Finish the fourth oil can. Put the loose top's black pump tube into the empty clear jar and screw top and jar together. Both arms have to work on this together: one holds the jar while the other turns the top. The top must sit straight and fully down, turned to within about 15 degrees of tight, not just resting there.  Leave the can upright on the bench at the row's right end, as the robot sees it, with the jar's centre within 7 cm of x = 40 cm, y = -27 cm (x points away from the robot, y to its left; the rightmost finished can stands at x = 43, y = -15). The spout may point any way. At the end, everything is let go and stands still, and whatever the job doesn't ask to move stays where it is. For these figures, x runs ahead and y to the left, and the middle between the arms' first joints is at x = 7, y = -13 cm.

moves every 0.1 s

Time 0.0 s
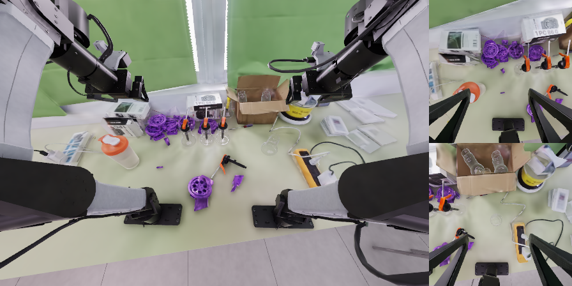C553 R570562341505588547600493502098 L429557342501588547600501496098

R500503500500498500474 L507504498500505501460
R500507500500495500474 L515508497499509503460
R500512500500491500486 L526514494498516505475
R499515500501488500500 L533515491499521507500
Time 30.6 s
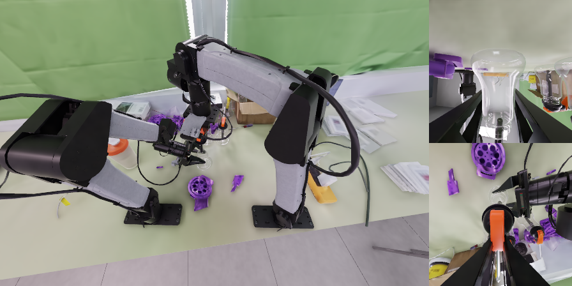C553 R486590328492600502404492526015 L483622321587549498504498600047

R498511500497501498490
R498510500497501499490
R498511500497501498490
R498512500497501498490
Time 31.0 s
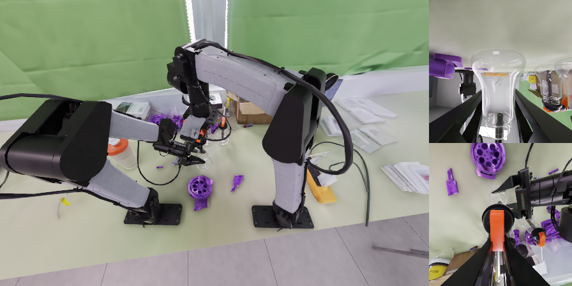C553 R485592329493600501404493526015 L483622321587549498504498600047

R498512499497501498490
R499513499497501499490
R499513499497501499490
R498511500
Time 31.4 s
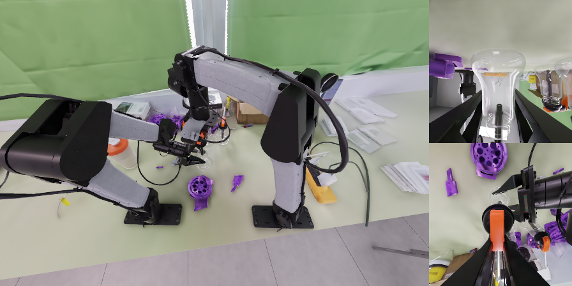C553 R485595329495600500404495526015 L483622321587549498504498600047

R497510499
R497511499
R498512498
R498511499
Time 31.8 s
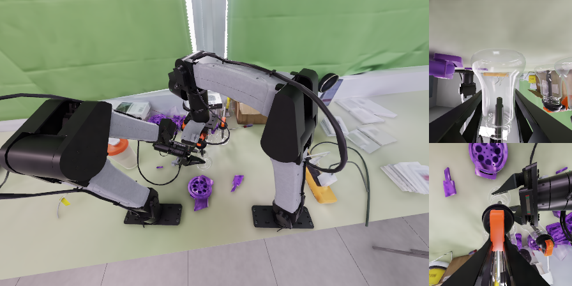C553 R485597329495600499404496526015 L483622321587549498504498600047

R498511499
R498509499
R498509498
R498508498
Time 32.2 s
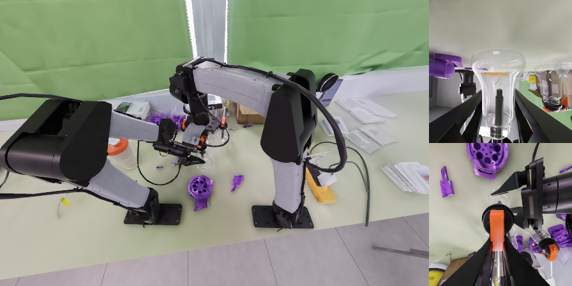C553 R485601329496600499404496526015 L483622321587549498504498600047

R498507498
R498506498
R497506497
R498506496
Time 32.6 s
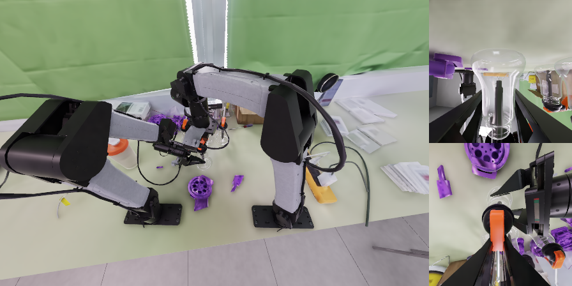C553 R485604329496600498404497526015 L483622321587549498504498600047

R498505497
R497504497
R497503497
R497503496
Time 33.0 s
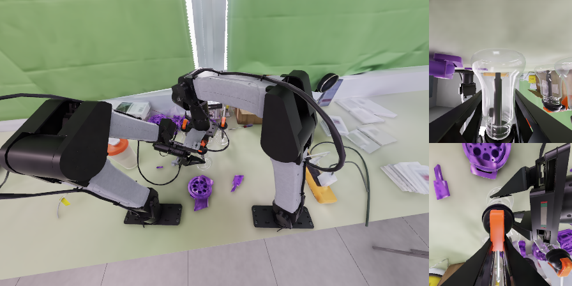C553 R485607328496600498404497527015 L483622321587549498504498600047

R497503497
R498503498
R498503498
R498506498
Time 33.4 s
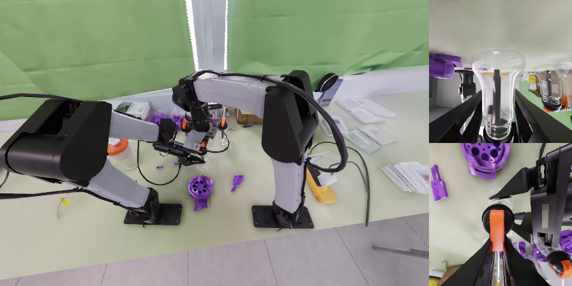C553 R485608328495600498404496527015 L483622321587549498504498600047

R500500500500500500490
hold
hold
hold
R502500499500508499490
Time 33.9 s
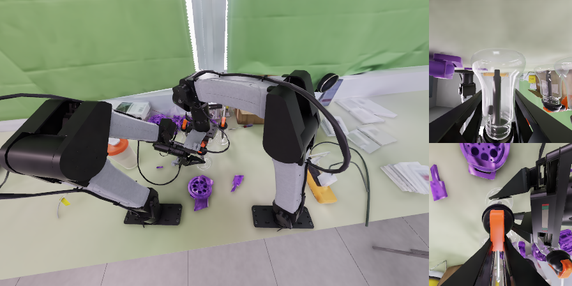C553 R485607328495600498404496527015 L483622321587549498504498600047

R504501498500516499490
R505501497499523499490
R506502496500527500490
R506502496500529500490
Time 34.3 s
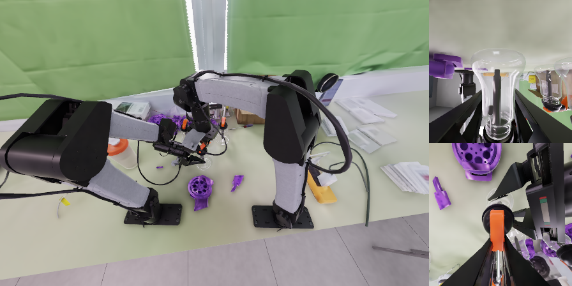C553 R486608328496600499410497544015 L483622321587549498504498600047

R506501495500531500490
R506502495500531500490
R506502494500531500490
R505502494500531501490
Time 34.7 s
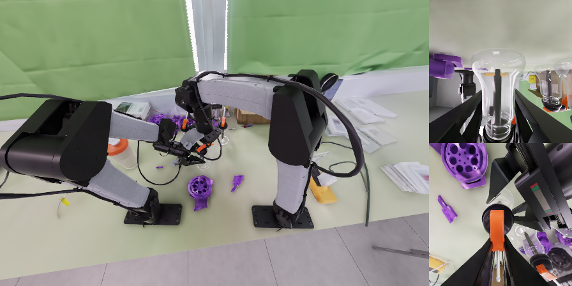C553 R487608327496600500426497567015 L483622321587549498504498600047

R505502494500531501490
R504503493500532500490
R504502493500532500490
R503502493500532500490
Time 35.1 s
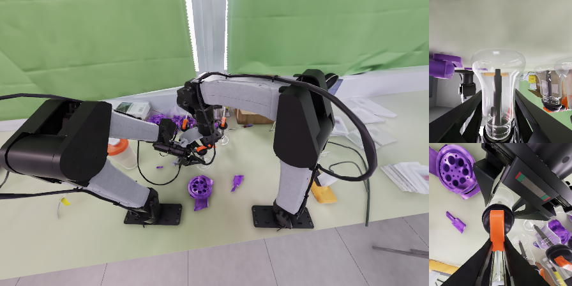C553 R489608326497600501448497585015 L483622321587549498504498600047

R503502493501531500490
R502502493501531500490
R502502493501531500490
R501502492501531500490
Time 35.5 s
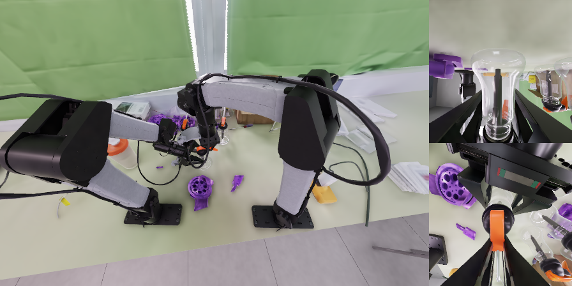C553 R489608325497600502474497597015 L483622321587549498504498600047

R501503492501531500490
R500503492501531500490
R499503492501531500490
R499503492501531499490
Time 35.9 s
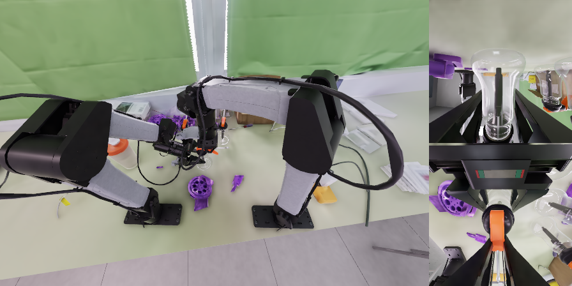C553 R490608324499600503503497600015 L483622321587549498504498600047

R499502493501530500490
R498502493501530500490
R498501493502530500490
R497501493502530500490
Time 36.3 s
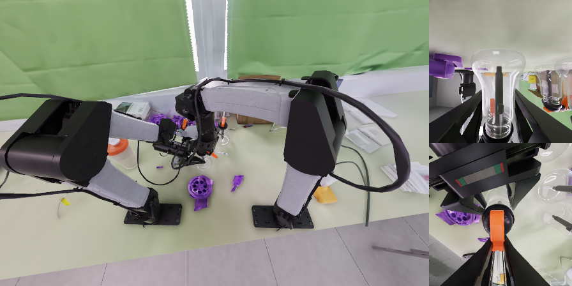C553 R490609322501600503530497595015 L483622321587549498504498600047

R497502494502531500490
R496501494502531500490
R496501494501531500490
R495500495501531500490
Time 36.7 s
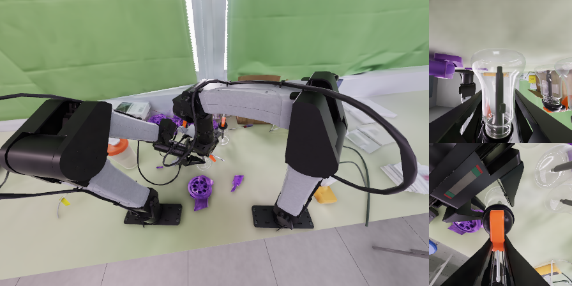C553 R490609321502600504555496583015 L483622321587549498504499600047

R495499495501531500490
R494499496501531500490
R494499496501531500490
R494500497502532500490
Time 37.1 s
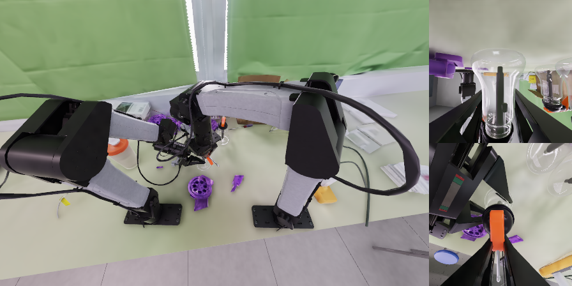C553 R489609320504600504576495565015 L483622320587549497504499600047

R493502497501531500490
R493503498501531500490
R493505498501531500490
R493506499501531499490
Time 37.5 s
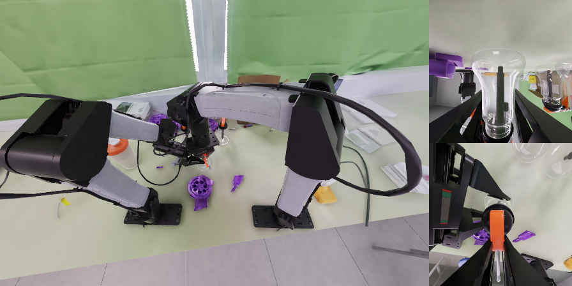C553 R488609319504600503591495541015 L483622320587549497504499600047

R493507500501531499490
R493507500500531499490
R493507501500531498490
R492507501500532498490
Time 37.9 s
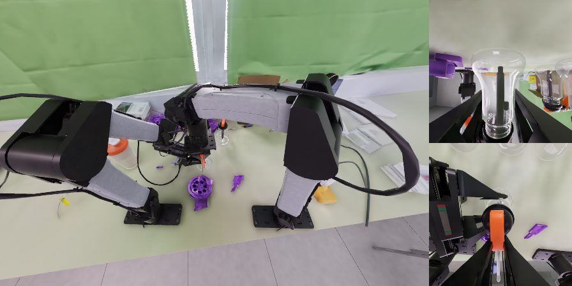C553 R487609318504600503599496514015 L483622320587549497504499600047

R492507502500532498490
R492507502500532498490
R493506503500532498490
R495506502500524498490
